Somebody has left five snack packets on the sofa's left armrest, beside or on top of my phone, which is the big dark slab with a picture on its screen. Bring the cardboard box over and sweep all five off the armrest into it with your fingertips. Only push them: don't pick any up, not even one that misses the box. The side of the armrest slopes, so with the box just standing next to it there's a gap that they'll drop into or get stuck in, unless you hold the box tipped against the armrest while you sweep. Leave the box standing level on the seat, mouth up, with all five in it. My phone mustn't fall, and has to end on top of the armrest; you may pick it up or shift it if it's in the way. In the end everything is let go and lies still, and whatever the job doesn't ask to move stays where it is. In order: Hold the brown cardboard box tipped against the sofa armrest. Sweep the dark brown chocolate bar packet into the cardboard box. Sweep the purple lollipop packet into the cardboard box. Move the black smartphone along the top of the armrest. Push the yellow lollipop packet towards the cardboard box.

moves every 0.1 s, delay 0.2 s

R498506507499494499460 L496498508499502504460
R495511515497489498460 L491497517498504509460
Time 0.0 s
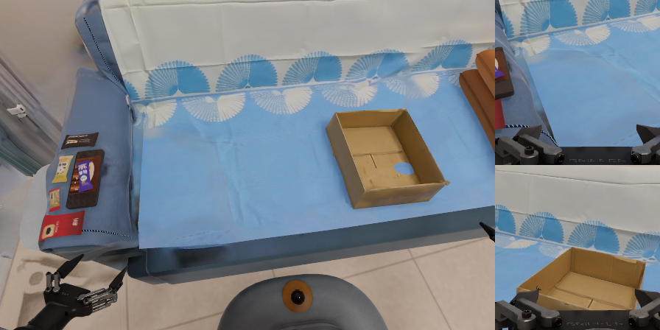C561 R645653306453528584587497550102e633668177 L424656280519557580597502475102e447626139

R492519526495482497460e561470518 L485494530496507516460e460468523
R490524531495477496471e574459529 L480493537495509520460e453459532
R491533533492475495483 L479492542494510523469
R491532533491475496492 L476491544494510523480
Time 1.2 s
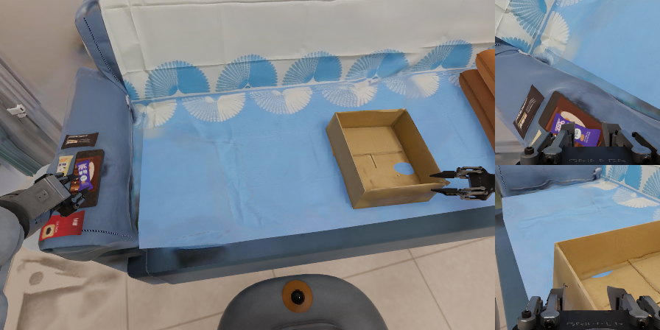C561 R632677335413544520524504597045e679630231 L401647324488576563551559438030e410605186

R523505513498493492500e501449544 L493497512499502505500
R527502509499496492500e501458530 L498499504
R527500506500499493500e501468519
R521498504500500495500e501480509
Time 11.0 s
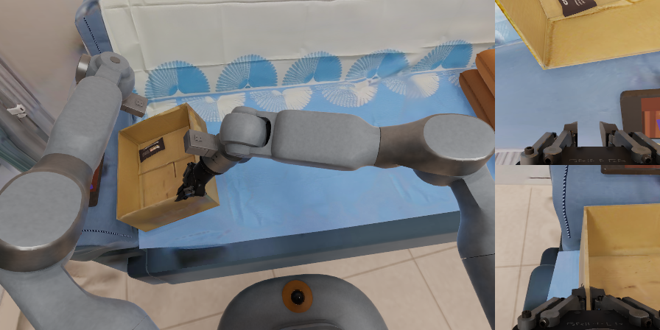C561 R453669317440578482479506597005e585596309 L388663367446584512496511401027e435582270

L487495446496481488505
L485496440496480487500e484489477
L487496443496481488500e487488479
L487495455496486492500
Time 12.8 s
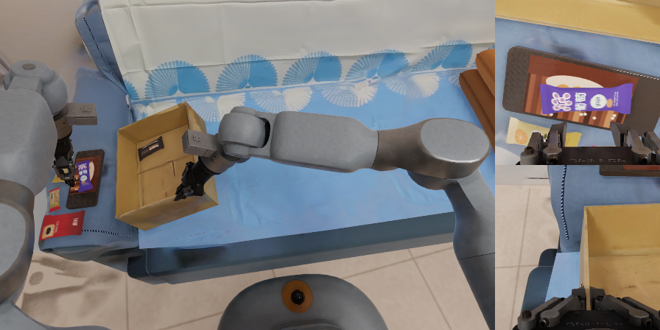C561 R452669318440578482479506598005e585600309 L381667332473595485538496407049e427578259

R499501498 L521501507503482496500
R500500498 L520502509503480496500e515501518
R500500498 L521502512503481496500e517501520
R499501498 L515501512501486499500
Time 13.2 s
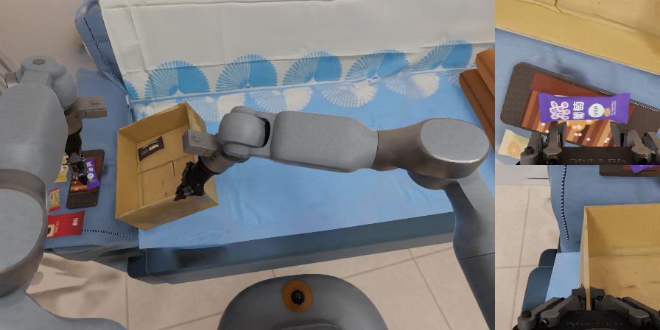C561 R452669318440578482479506598005e585600309 L389667335479596483552496415049e431577263

R499501497 L515502513501490499500
R500501498 L517502515500495500500
R500501498 L518499515
R499501498 L509491509504495499500
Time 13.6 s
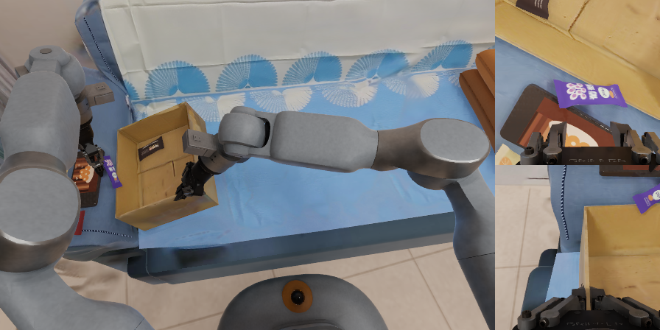C561 R452669318440578482479506598005e585600309 L397667340485597482566497425049e436577269

R499500498 L501483502509490498500
R500500498 L492480496513485496539
R500501498 L494483495515484494539e478474460
R499501498 L492491493520478492529e471475446
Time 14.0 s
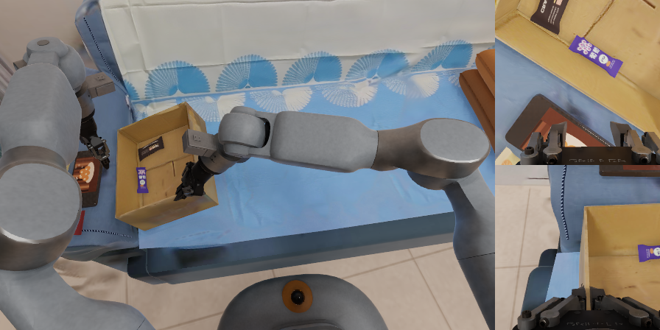C561 R452669318440578482479506598005e585600309 L400663344488599489574501433054e436574267

R499501498 L486495489523473493510
R500501498 L485500485524472492500
R500500498 L482501482524470492500e483476432
R499500498 L479504478525468491500e470502421
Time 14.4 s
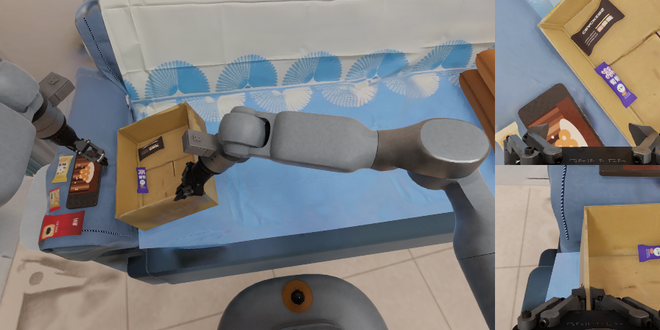C561 R452669318440578482479506598005e585600309 L397659344498598519592509462088e426565246

R499501498 L485506479523472491500
R500501498 L497503488518481492500
R500501498 L501500495514487494500
R499501498 L502498499508493497500e499501485
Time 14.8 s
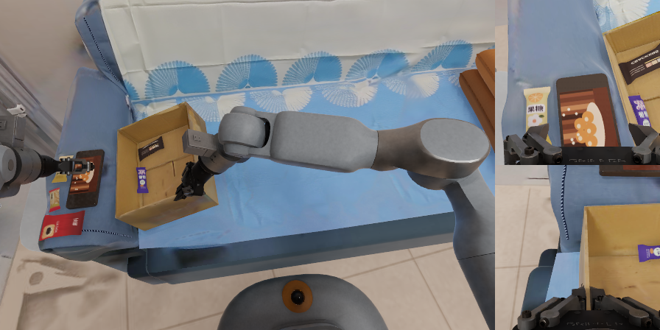C561 R452669318440578482479506598005e585600309 L388660338493587549600505506088e417564219

R499500498 L503500499502498499500e504490499
R500500498
R500501498
R499501498
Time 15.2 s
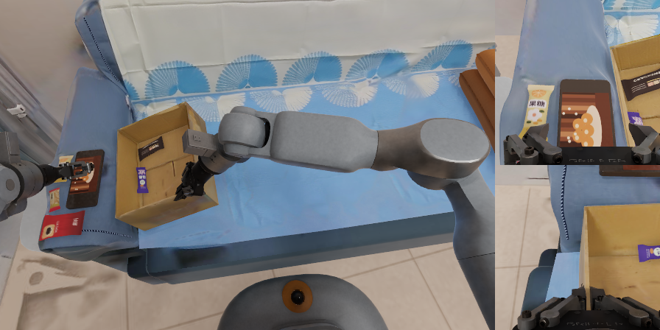C561 R452669318440578482479506598005e585600309 L388659338491582557599500515088e415568211

R499501498
R500501498
R500501498
R499500498
R499500498
R500501498
R500501498
R499501498
R499501498 L500511500
R500500498 L500522500
R500500498 L500530499e502496514
R499501498 L500530499e504493517
R499501497 L499521497
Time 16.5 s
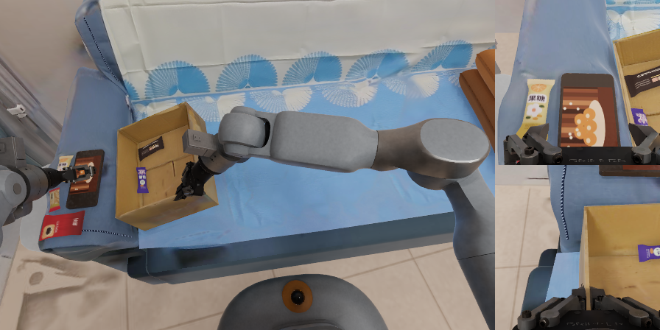C561 R452669318440578482479506598005e585600309 L388664338491582557599500516088e414569212

R500501497 L500513497
R500500498 L500503500500500500478e504494506
R499500498 L500500501501500500478e504493505
R499500497 L499500499500500500483
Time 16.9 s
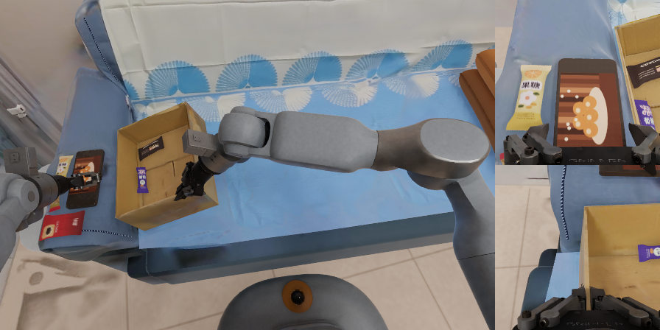C561 R452669318440578482479506598005e585600309 L388671337491582557599500515085e415568217

R500501498 L500501499500500499490
R500501498 L500501499500500499490
R499500498 L500501499500500500490
R499500497 L500495500
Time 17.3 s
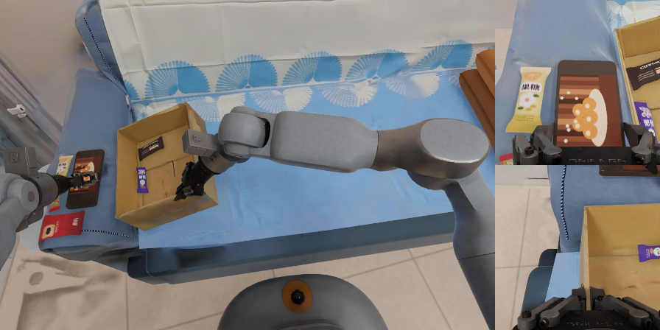C561 R452669318440578482479506598005e585600309 L388671338491582557599500515076e416566218

R500501498 L499489501
R500501498 L499485502
R500501498 L499482505e511482507
R500501497 L499487504e510484508
R500501497 L497493502
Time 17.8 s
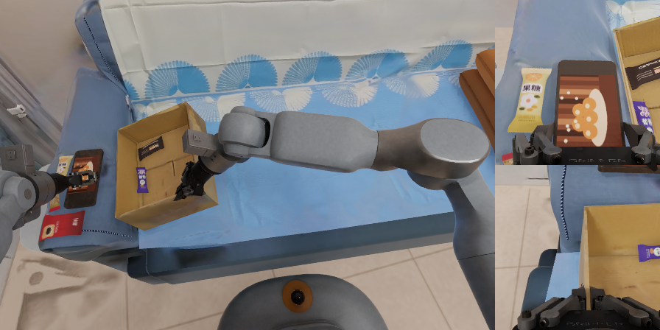C561 R452669318440578482479506598005e585600309 L388669337492582556599499515076e417565218

R499501498 L498499500
R499501498 L499498501
R500500498 L500497502
R500500498 L500497502
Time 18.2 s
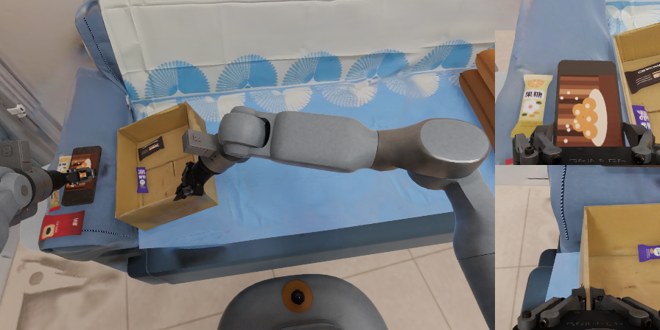C561 R452669318440578482479506598005e585600309 L388667338491582557599500515076e419561220

R500501498 L500497502
R500501498 L499497501
R500501498 L499497501
R500500498 L499498501
R500500498 L499498502
L499497502
L500497502
L500497502
L500498502
R504499498 L498497514
R508497497 L495496526
R508497491 L492495539
R505498486e508484500 L489495547e513503550
R504499481501501500496e506480499 L486496550e516507555
R506501483 L483496550
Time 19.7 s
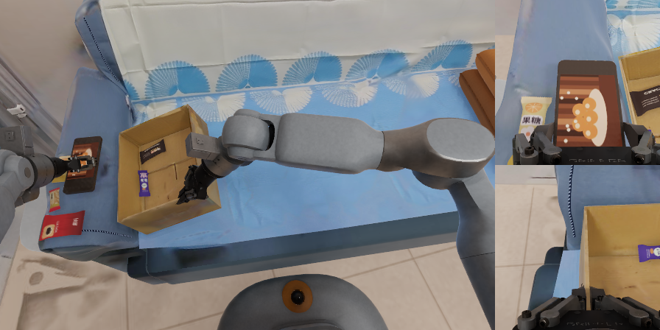C561 R454669314440578481479507597005e588599309 L386666348492582557599499515076e421563230

R506500484501502499496 L480499548500498501490
R504499482 L479499548500497501490
R503498482e503482498 L478498546501497501490
R503499482e501477497 L478498543501497501490
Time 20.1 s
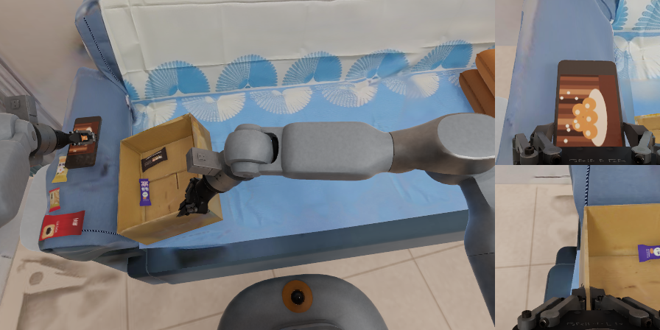C561 R456669306441579483480507598005e590595309 L380666367492583556599499516076e427569251

R503501493503501499496 L482501530
R500501496 L487503520
R497502499e492481496 L492507509
R494502500e488477495 L496510506
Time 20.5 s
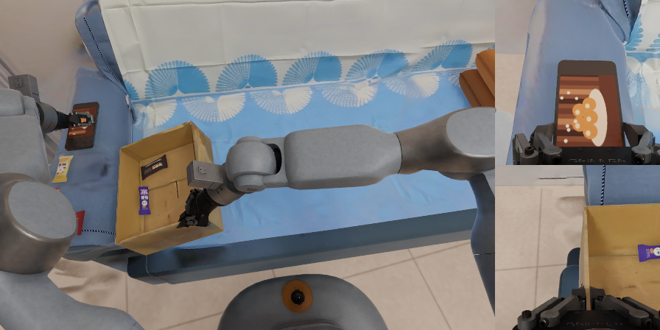C561 R456669299440578483481507598005e590590309 L374667381490583556598499519076e432582267

R497501505 L499511504
R498500506 L500511503
R498499505 L500506502e503500503
R498499505e497490497 Le503497503
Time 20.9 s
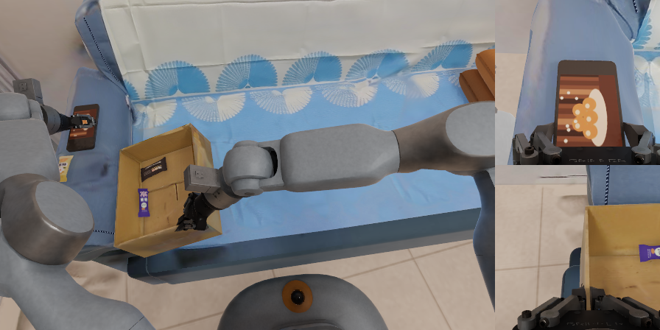C561 R455670297441579483481507598005e587585307 L373672382489582556598500519076e433588270

R498498504e497490497
R499499505
R498498504
R498499504
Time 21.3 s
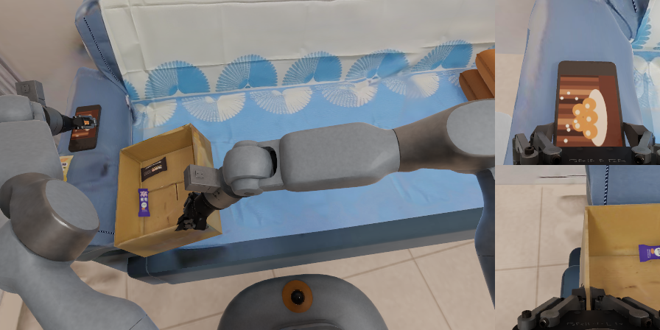C561 R455670298441579483481507598005e587583307 L373673383490582556598499519076e434588271

R498499504
R498498504
R498498504
R498499504
R498499504
R498498504
R498498504
R499499504 L500500500500500500516
R499499504 L500500500500500500516
R499498504 L501488498500500500513
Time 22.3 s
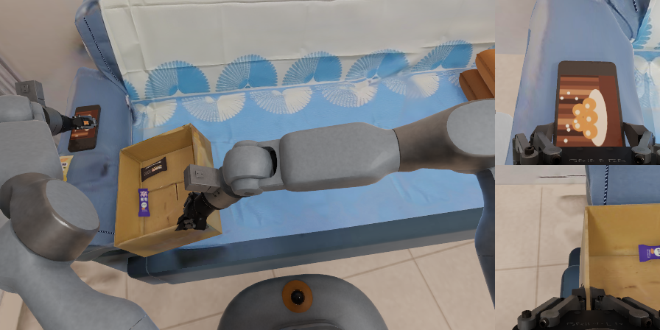C561 R455670298441579483481507598005e587583307 L373673383489582556598500519077e434588271

R499498504e497488497 L501476496
R499499504e496486496 L501468490500500500480
R500499505 L500470483500501500479
R499499504 L501482474493511505485
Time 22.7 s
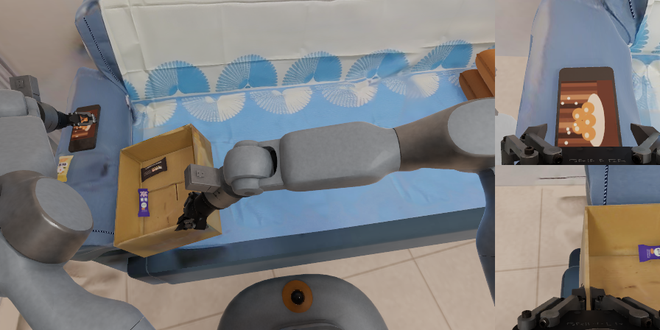C561 R455670298440578483481507598005e586582307 L373667382489582556598500519089e434584269

R499498503 L502493469487521509500e510486503
R499498503 L501496458482527513500
R499499503 L495495445479531516500
R499499504e497492497 L495494452479532515475
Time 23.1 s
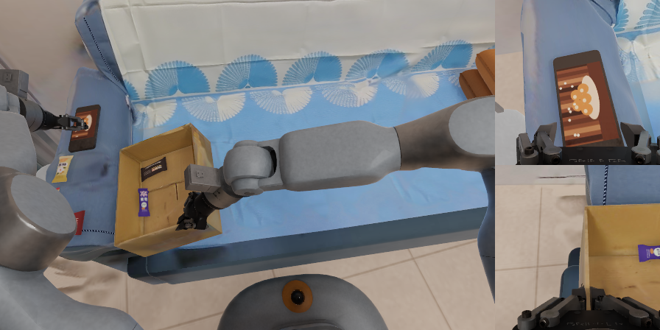C561 R455670298440579483481507598005e586580306 L374661371493588547599510497071e435575266

R499499504e497491497 L495498463478533515475
R499499504 L492499475478534516481
R499498503 L488500480478533516495
R499498503 L485501483478533516500
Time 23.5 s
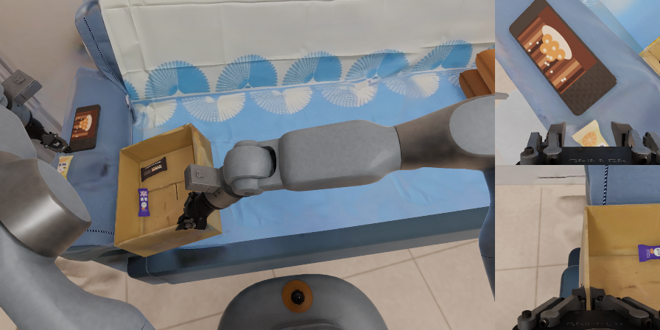C561 R455670298440579483481507598005e585578305 L372659353489597522582522446049e440571270

R499499503 L483501485478533516500
R499499503 L482501488479532516500e511509512
R499498503 L482502490480531515500e512503510
R499498504 L491504496485524509500
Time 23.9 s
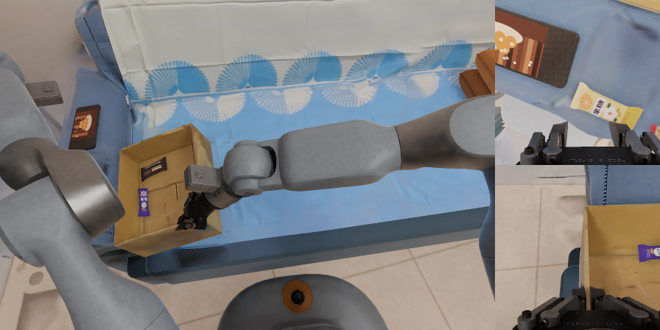C561 R455670298440579483481507598005e585578305 L365659345471596500541512410046e446577277

R499499504 L494504495488517507500
R499499503 L496503496494509504500
R499498503 L500503497498502501500
R499498503
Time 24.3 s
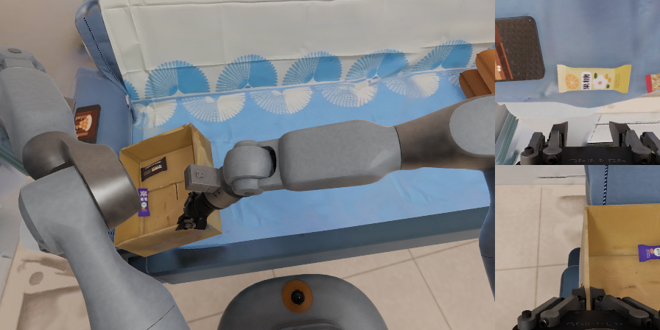C561 R455670298440579483481507598005e585578305 L360659344457590493510497401046e450577280

R499499503
R499499503
R499498504
R499498504
R499499503
R499499503
R499498503
R499498503
R499499503
R499499504
R499498504 L500511500
R499498503 L500522500
R499499503 L500531498
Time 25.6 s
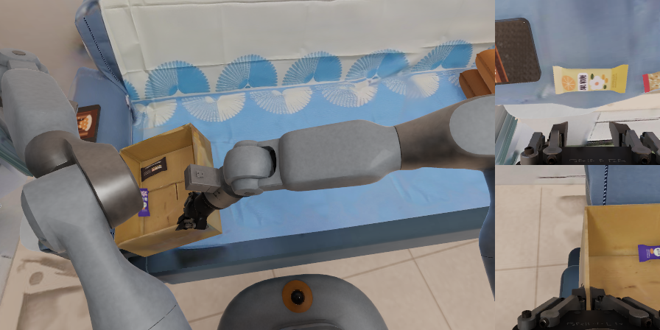C561 R455670298440579483481507598005e585578305 L360660343457590493509496400046e450577280

R499499503 L500532497
R499498503 L509520499
R499498503 L518508500
R499499503 L524500503
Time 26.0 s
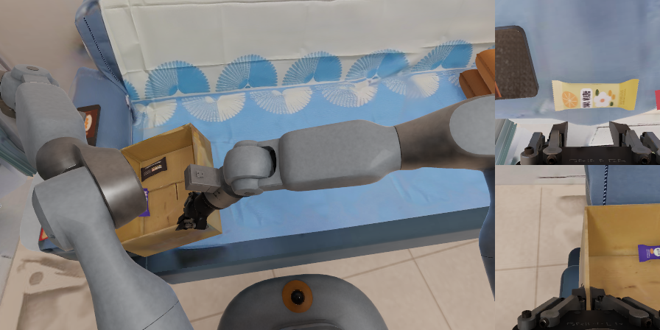C561 R455670298440579483481507598005e585578305 L360670343457590493509497401046e451580281

R499499504 L525499502
R499498504 L522500500499511500500
R499498503 L519500501499521499500e512464489
R499499503 L521500496499527498500e509459483
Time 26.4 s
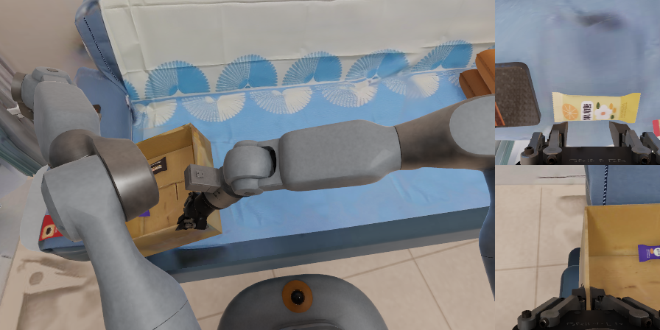C561 R455670298440579483481507598005e585578305 L369671345456590495506497400046e456573282

R499499503 L528503496500531497500
R499498503 L530503492499530497500
R499498503 L526502487498528498500e496468475
R499499503 L521501484499517498500e490473474
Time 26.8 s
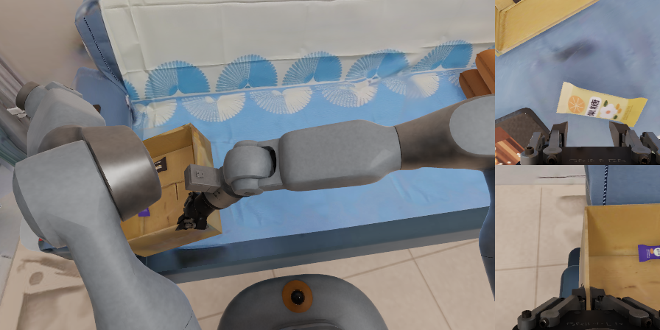C561 R455670298440579483481507598005e585578305 L377670347458590513466497406046e461559277

R499499504 L526501488501507497500
R499498504 L526500488500503499500
R499498503 L525500486e500483483
R499499503 L524500485e496483481
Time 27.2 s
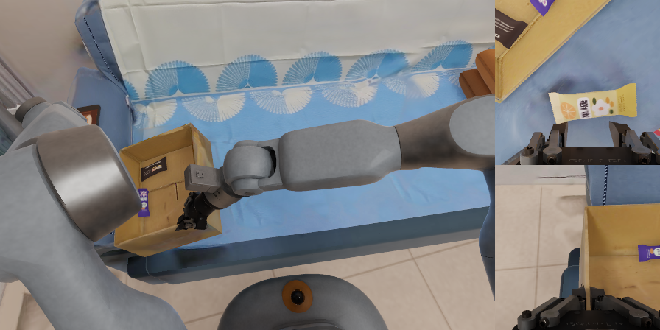C561 R455670298440579483481507598005e585578305 L385670341463591520447497416046e461549269

R499499503 L526501486
R499498503 L526502486
R499498503 L525503485
R499499503 L519498488e496489484
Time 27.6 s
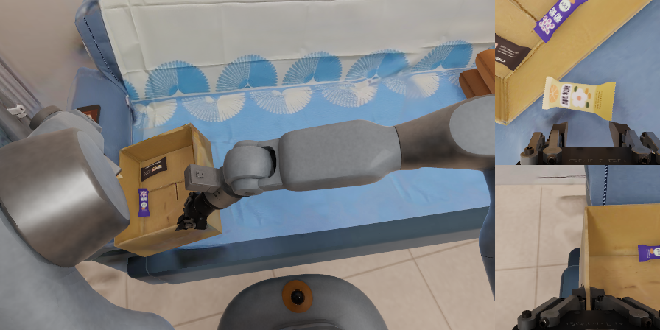C561 R455670298440579483481507598005e585578305 L394670336463591520446497416046e462543263

R499499504 L514492492e491490481
R499498504 L506477497
R499498503 L501466499
R499499503 L489471497500495500488
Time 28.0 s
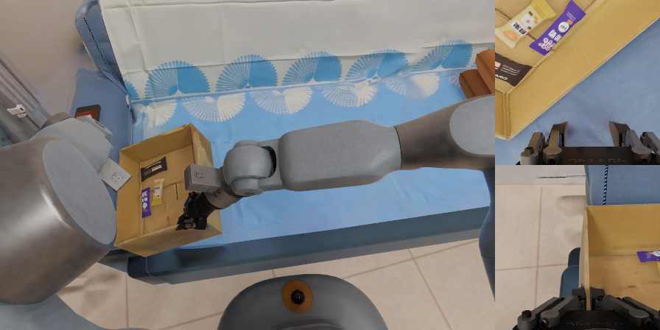C561 R455670298440579483481507598005e585578305 L400668332463591519446496416046e462539258

R499499503 L482482494500488500488e489499490
R499498503 L471493487500478498491e482508499
R499498503 L465498486501470497500
R499498504 L455499483500467499500
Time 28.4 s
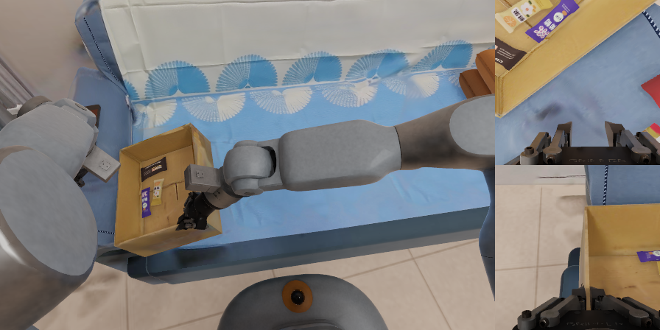C561 R455670298440579483481507598005e585578305 L395659328462592514458496409036e460537254

R499499504 L451500480499466499500
R499499503 L451499481499466498500e471530512
R499498503 L453499483499468499500e468534511
R499498503 L464500490501476499500
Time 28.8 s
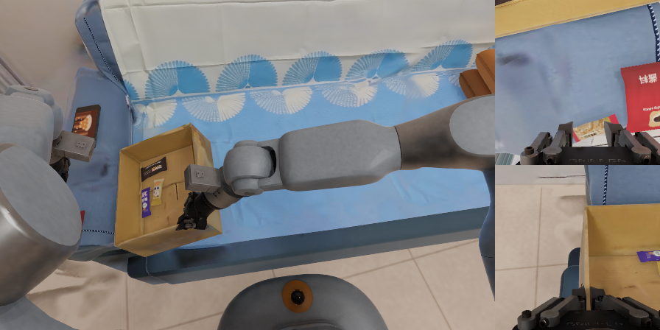C561 R455670298440579483481507598005e585578305 L379659320464593495505496400034e453545258

R499499503 L474500495501484500500
R499499503 L487499499500492500500
R499498504 L496500501
R499498504
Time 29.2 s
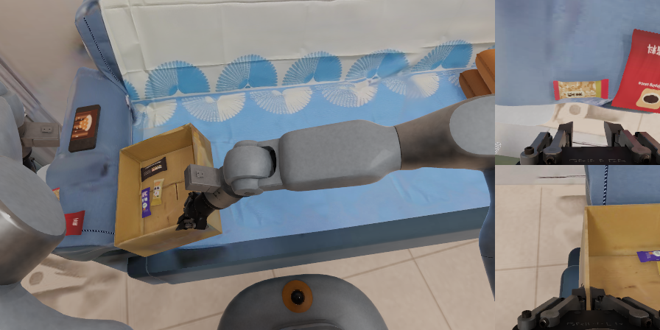C561 R455670298440579483481507598005e585578305 L367659315468594484535496407034e444555261

R499499503
R499499503
R499498503
R499498503
R499499503
R499499503
R499498503
R499498504
R499499504
R499499503
R499498503 L499510500
R499498503 L499521500
R499499503 L500527498
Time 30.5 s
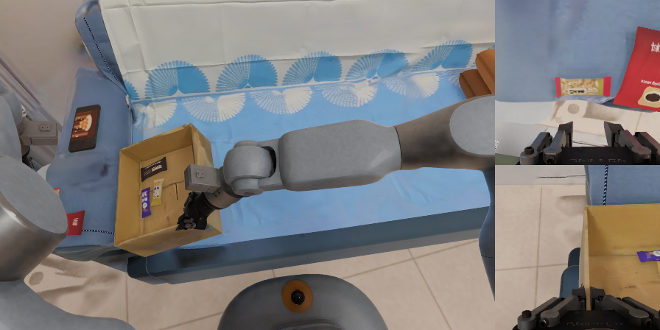C561 R455670298440579483481507598005e585578305 L366659315468594484536496407034e443556262

R499499503 L500528497
R499498503 L508517502
R499498504 L516507504
R499499504 L522500509
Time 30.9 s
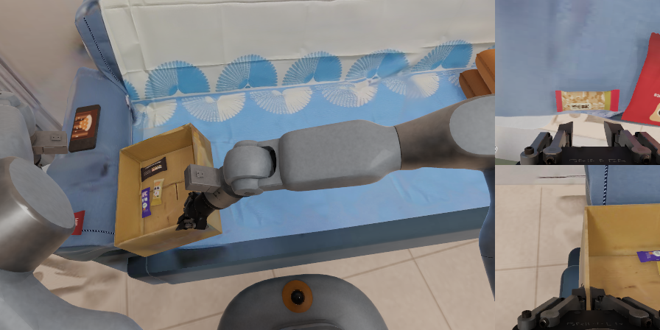C561 R455670298440579483481507598005e585578305 L366669315468593484536496407034e443559264

R499499503 L524498510
R499498503 L524499509502492498500e501499500
R499498503 L523499508503484496500e497506502
R499499503 L521499510504476494500
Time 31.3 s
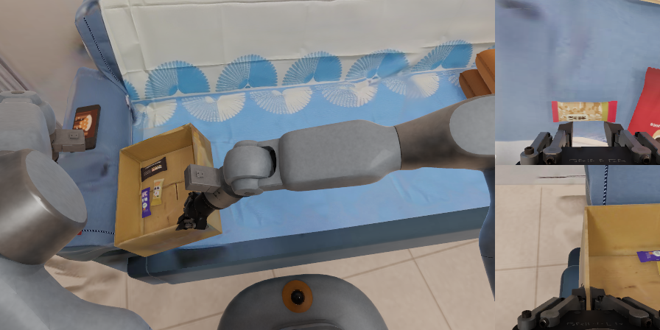C561 R455670298440579483481507598005e585578305 L375670318469594483538496408034e445559266

R499499503 L520500513504471495500
R499498503 L516500514504476496500
R499498504 L513500514504482497500
R499499504 L514500516503490499500
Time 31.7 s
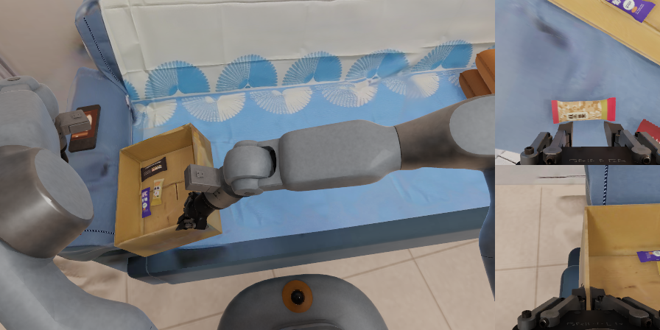C561 R455670298440579483481507598005e585578305 L384670322483596479567496426034e445563268

R499499503 L514500518
R499498503 L517500520
R499498503 L517500520
R499499503 L516500520
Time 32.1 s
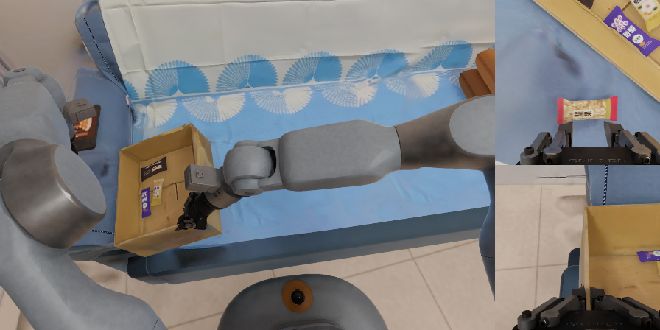C561 R455670298440579483481507598005e585578305 L390670328487597480576497435034e446566272

R499499503 L516500520
R499498504 L516502519
R499498503 L515504519
R499499503 L510497513500502500500
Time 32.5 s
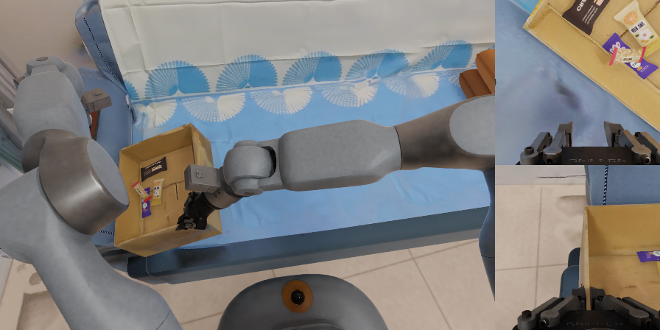C561 R455670298441579483481507598005e585578305 L397670336487597480576497435034e450569276

R499499503 L505488508500504500500
R499498504 L499475501500506500500
R499498504 L495465497500507501500
R499499503 L485472485500510501500
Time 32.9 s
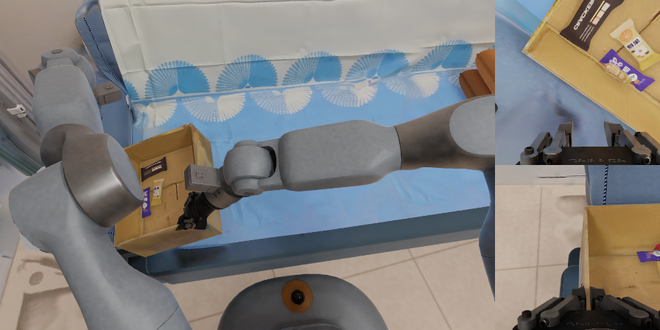C561 R455670298441579483481507598005e585578305 L401669340487597480573496432034e452570278

R499499503 L479484475500514501500
R499498503 L468494457499516500500
R499498503 L463496448499517500500
R499498504 L460497444499517499500
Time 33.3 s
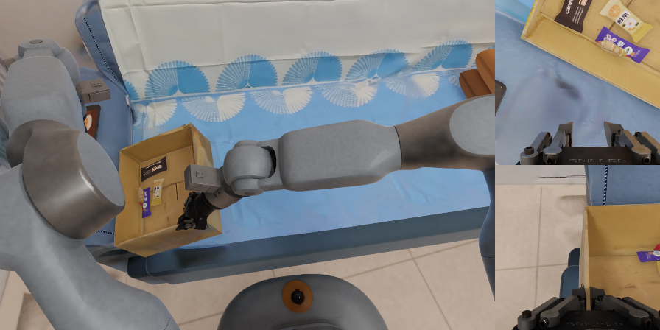C561 R455670298441579483481507598005e585578305 L394660334482597483560498420034e451561271

R499498504 L462497444499518499500
R499499503 L462497446499517500500
R499499503 L463497447499517500500
R499498503 L472498458499513500500
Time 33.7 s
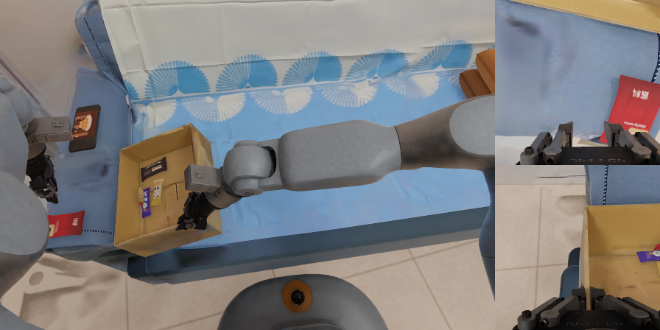C561 R455670298441579483481507598005e585578305 L378659314477597488536497407034e443550255

R499498503 L479499468500509499500
R499498503 L490499485500505499500
R499499504 L495499493
R499498504
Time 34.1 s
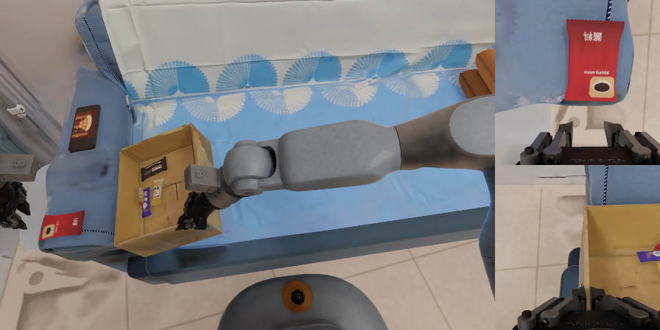C561 R455670298441579483481507598005e585578305 L368658299475596491519496402034e439546244

R499499503
R499499503
R499499503
R499499503
R499499503
R499499503
R499499503
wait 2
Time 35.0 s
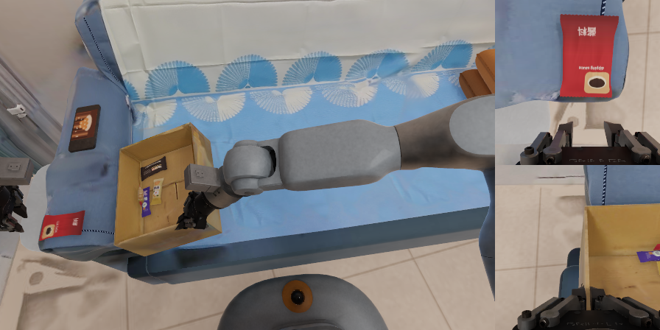C561 R455670298440579483481506598005e585578305 L367658298476597491519496402034e438546242

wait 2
R500500498 L500511499
R499500495 L500521499
R499500493500501500496 L502530498
R499500492 L502531498
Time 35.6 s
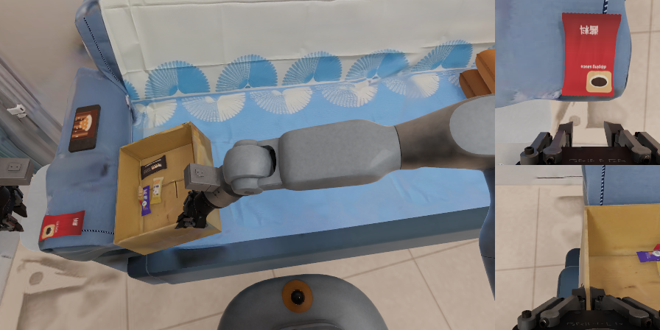C561 R455669299440579484482506598005e585578305 L367660299475596492519496402034e438546243

R500501493 L512519501
R500501496 L520508502500499500500
R500501497 L528501506500495500500
R501501498 L531500505500491500500
